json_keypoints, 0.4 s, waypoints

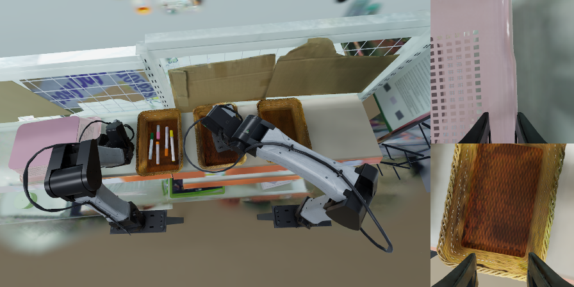R 261 -33 202, 41 14 -90, 28 -96 -2, 40. L 320 500 50, 31 87 -39, 0 -41 -91, 21. Camera 1 -6 846, 35 1 -94, -4 -100 -3
{"right": {"points": [212.2, -49.7, 310.1, 253.0, -4.3, 202.5, 269.5, -61.7, 201.2]}, "left": {"points": [282.7, 395.8, 96.4, 320.4, 491.3, 31.0, 320.5, 508.1, 68.4]}}

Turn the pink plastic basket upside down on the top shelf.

{"right": {"points": [212.1, -49.7, 310.1, 252.9, -4.0, 202.6, 269.5, -62.0, 201.2]}, "left": {"points": [284.1, 392.2, 81.6, 320.0, 488.8, 16.9, 319.6, 505.2, 53.7]}}
